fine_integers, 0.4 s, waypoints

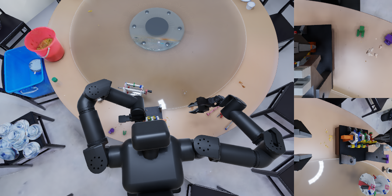R 259 -312 221, 0 64 -76, 100 0 0, 33. L 219 59 149, 1 0 -100, 100 0 1, 0. Camera 10 4 1258, 33 -1 -94, -9 -100 -2
25938,-31224,22146,-18136,-18165,-6627,3271,21873,5940,14939,22157,22222,151,0

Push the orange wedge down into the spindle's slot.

25928,-31205,22146,-18130,-18165,-6627,3406,21723,5884,15532,22122,22267,99,3100
